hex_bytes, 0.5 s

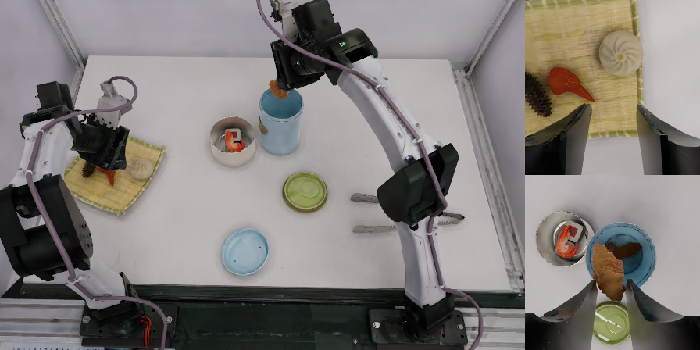R 48 693 636, -39 71 58, 87 7 49, 25. L -340 824 526, 33 82 46, 86 -5 -51, 41. Camera 945, 0 87 50, 100 0 0

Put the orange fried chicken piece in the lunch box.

7D08118577EC8027D5C9875D58A7F68E96F56F5886
